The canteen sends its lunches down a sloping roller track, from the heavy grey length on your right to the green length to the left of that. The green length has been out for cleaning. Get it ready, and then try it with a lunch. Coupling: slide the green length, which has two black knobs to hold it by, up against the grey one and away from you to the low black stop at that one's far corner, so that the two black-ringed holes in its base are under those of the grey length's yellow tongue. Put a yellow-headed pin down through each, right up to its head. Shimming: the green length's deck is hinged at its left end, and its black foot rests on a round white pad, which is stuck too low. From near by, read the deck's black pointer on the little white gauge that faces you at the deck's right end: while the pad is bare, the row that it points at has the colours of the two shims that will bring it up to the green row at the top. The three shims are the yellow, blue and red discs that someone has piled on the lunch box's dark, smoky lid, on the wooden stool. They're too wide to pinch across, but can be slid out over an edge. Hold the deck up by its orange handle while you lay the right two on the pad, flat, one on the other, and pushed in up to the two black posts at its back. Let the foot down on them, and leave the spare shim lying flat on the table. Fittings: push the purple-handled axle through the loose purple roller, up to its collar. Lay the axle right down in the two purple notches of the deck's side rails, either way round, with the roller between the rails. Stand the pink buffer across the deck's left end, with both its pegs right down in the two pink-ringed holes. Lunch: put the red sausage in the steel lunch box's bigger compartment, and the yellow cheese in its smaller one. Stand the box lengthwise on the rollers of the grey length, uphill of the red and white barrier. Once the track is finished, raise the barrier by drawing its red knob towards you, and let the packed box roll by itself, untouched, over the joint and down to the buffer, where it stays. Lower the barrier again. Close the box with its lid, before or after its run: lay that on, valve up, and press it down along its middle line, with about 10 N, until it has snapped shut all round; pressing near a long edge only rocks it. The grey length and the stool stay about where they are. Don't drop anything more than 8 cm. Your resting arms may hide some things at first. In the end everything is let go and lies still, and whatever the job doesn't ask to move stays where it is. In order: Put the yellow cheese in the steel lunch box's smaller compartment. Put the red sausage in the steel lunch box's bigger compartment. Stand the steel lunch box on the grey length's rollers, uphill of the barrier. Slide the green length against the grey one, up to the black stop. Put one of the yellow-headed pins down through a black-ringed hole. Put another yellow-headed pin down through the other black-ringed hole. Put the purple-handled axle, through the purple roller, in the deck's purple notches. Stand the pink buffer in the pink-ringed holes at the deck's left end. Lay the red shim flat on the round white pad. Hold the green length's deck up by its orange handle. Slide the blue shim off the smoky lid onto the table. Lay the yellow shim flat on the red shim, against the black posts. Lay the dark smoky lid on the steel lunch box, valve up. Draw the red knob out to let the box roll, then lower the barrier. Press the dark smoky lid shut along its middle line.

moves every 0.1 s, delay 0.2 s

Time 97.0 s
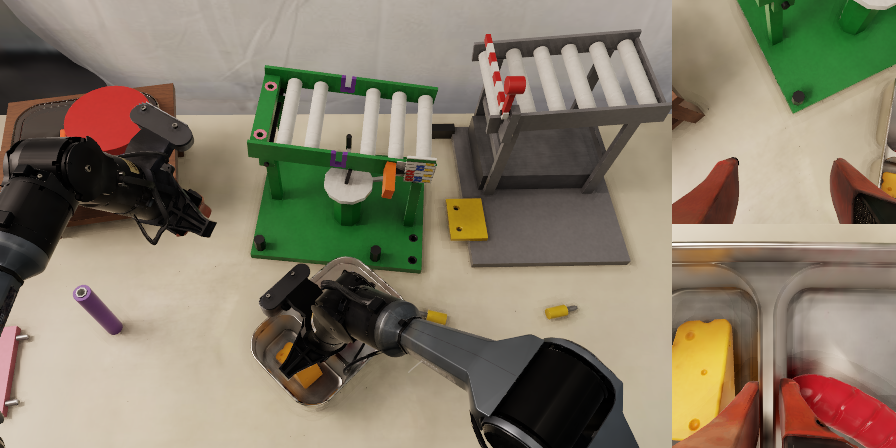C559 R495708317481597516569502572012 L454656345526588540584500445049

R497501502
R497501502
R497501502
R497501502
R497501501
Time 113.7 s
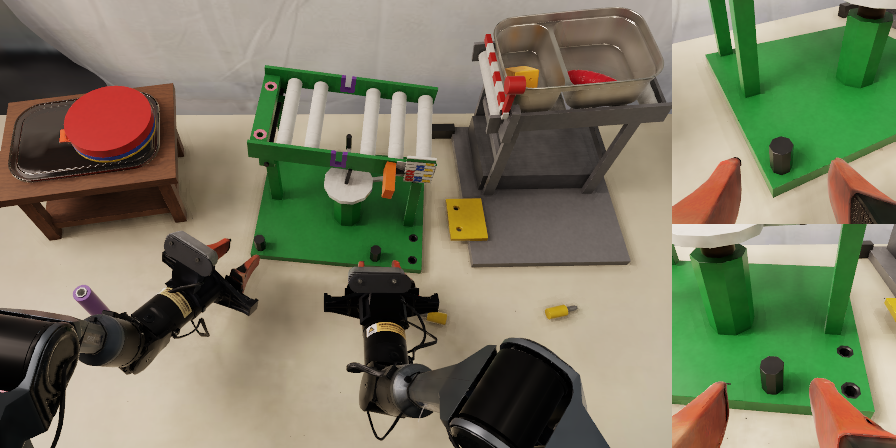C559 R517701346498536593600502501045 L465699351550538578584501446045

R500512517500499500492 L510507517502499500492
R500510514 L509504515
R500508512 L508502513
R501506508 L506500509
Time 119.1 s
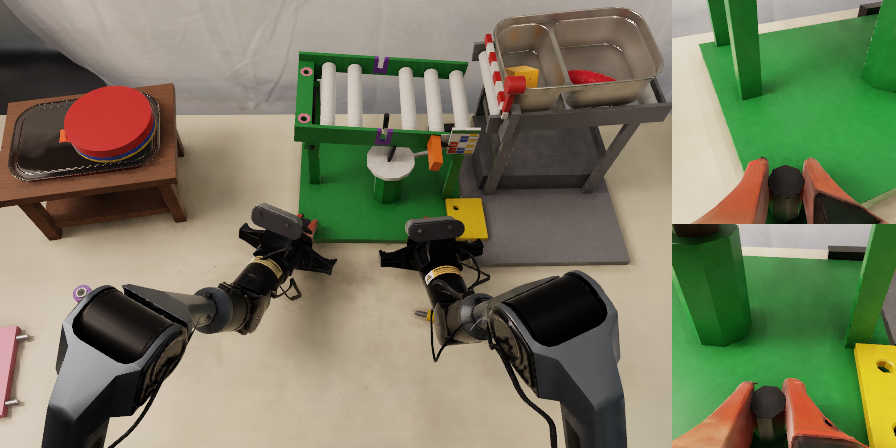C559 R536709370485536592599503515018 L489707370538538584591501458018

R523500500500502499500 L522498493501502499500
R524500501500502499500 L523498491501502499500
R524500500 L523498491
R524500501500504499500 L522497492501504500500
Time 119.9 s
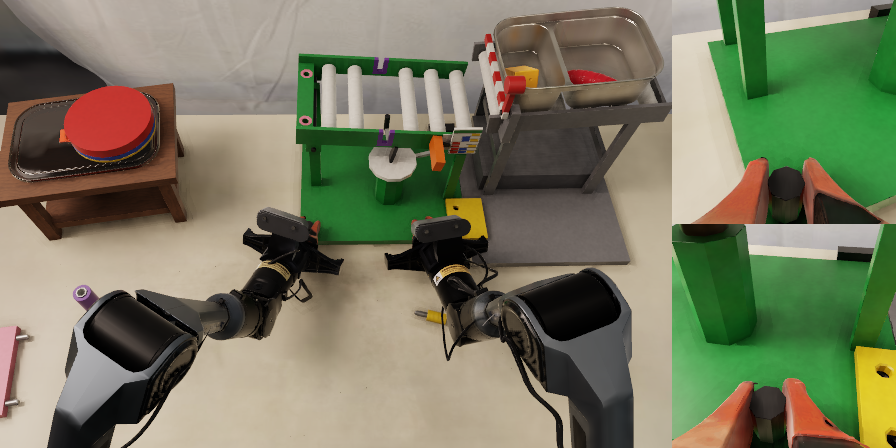C559 R537709370479536591598503522018 L490707369532539586593501465018

R521500501500506499500 L520497495501506500500
R521500501500506499500 L520497495501506500500
R520500501500505499500 L520497495502506500500
R516500501500505499500 L516498496501506500500
R512500500500506499500 L512498497501506500500
R513500500500506499527 L512498497502506500526
R513500500500505499527 L513498497502506500526
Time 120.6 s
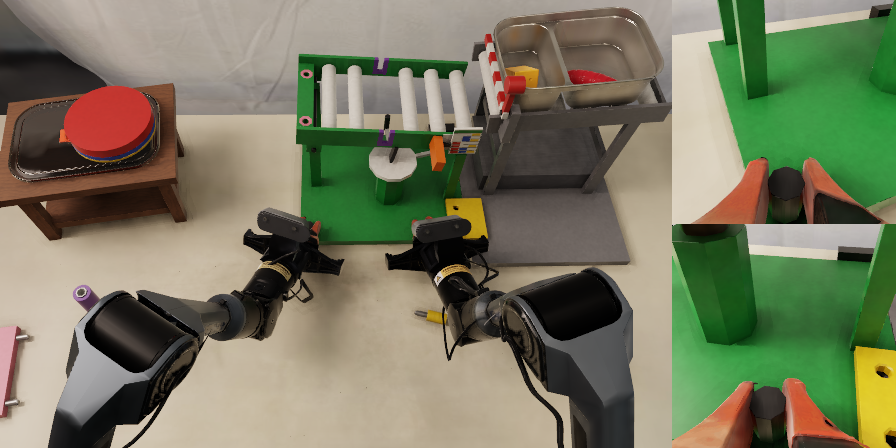C559 R537709370478536591598503522018 L490707369532539587594501465018

R509500500500504500515 L510500497501504499516
R502500499 L505503497
R502500499 L503504497
R502499499 L503504497
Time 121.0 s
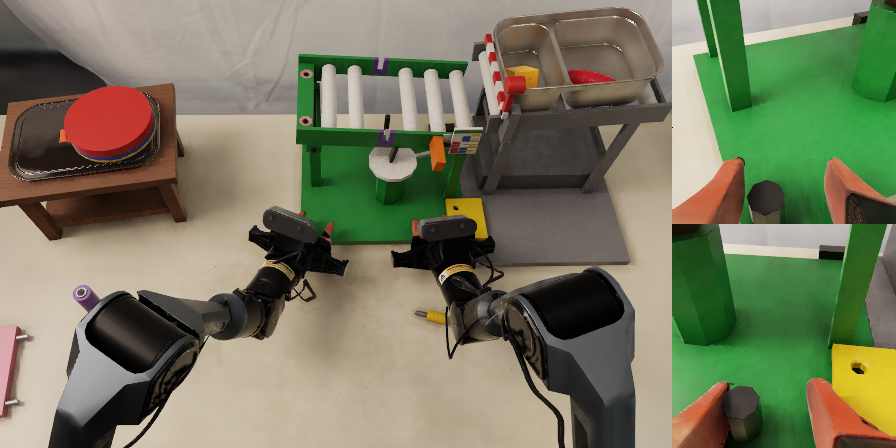C559 R540709370483537591598502518043 L493705369536536586592503461043

L503504497
R500490483500499500500 L492494486498499500500
R499480468500497501500 L482484474498497501500
R506478461495492494500 L472479464498494501500
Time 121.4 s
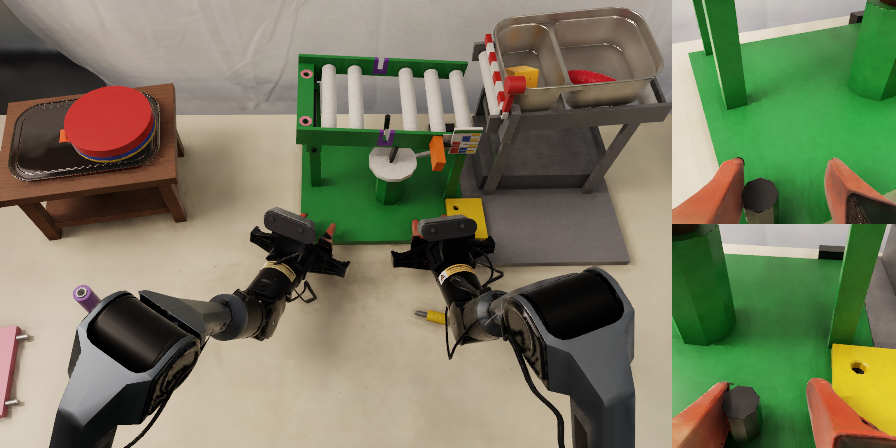C559 R540709370483537591598502518043 L493706368537537585592502460043

R511479462491488487500 L466476461499491502500
R519488467485482475500 L459482458498488503507
R524498468480478465500 L454487456496486505507
R529504469478474459500 L449491457496485505505
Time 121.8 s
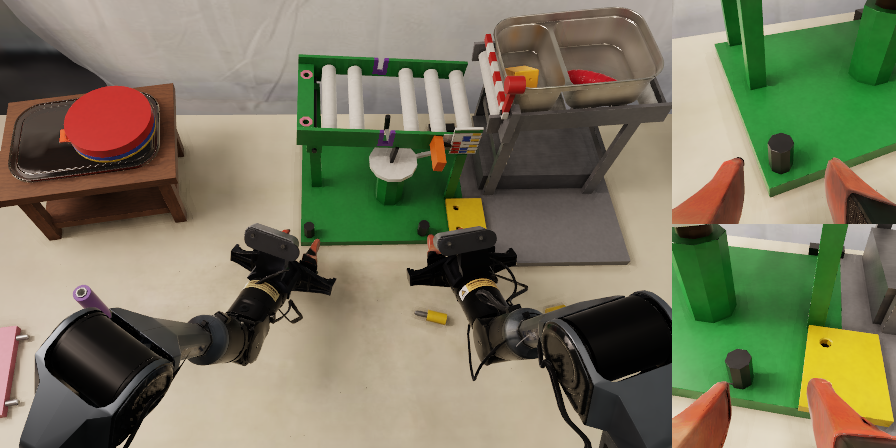C559 R546701358482544588597495522044 L486700356531540586594502465045

R531506469477473457500 L446491459496485506500
R531504472477471457500 L443491461497483505500
R530501475478471458500 L442490463497481505500
R530499477477471459500 L441489465497479504500
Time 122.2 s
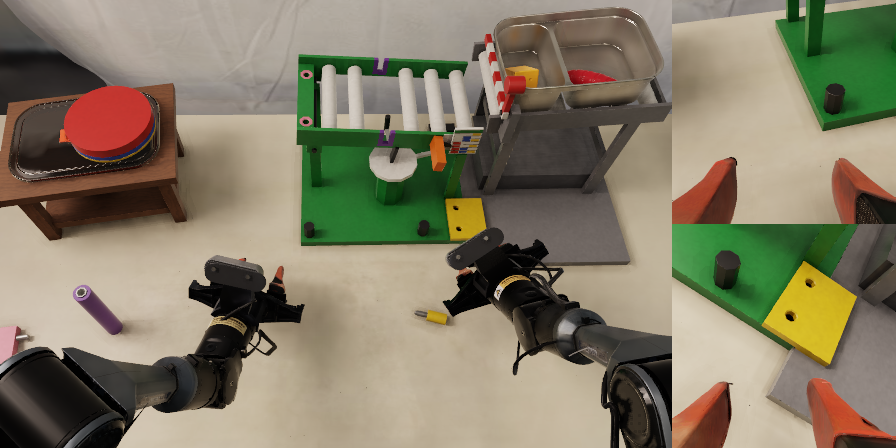C559 R559702347487573567575463555044 L468696340513545588598507482051

R532498477477471460500 L439489465497479504500
R532497478475472461500 L438490466497478502500
R532497479474473462500 L437490466497477501500
R531496480472474463500 L437490468498475498500
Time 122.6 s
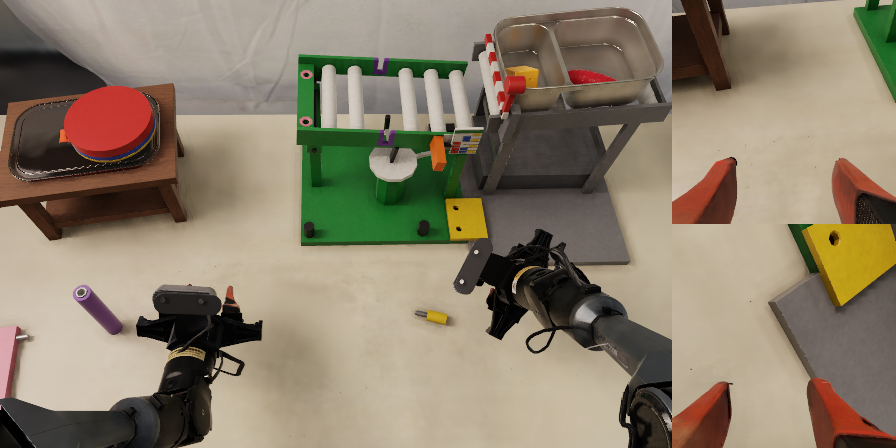C559 R567702340501588547540456581044 L453691330494547588600510501051

R530497481471474463500 L435490469498473497500
R529497481469475464500 L434488479499468494500
R529496482468477465500 L432487487500464492500
R521496489478485475500 L453492493500475494500
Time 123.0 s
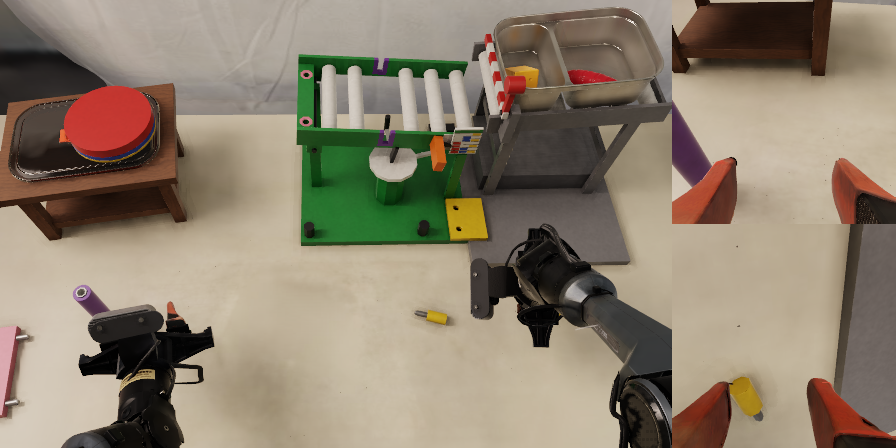C559 R578702334526593524500475597044 L433687321472548583596507529051

R512495495488492486500 L476496496500487497500
R505495501496496493500 L492499498500496499500
R502495503499497495500 L497499499
R502496503499498496500 L497499499
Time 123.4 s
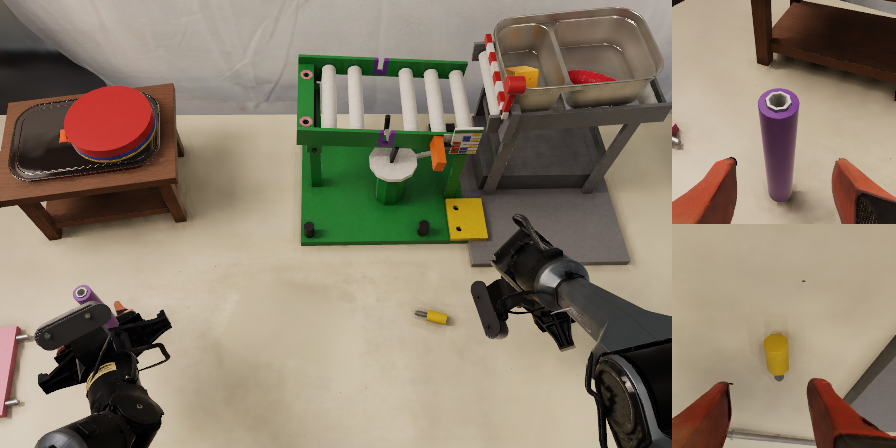C559 R583702330544589509482499598044 L419684318454549574585502552051

R502496503499498496500 L497499499
R502496502500499497500 L498500499
R501498502
R500499501
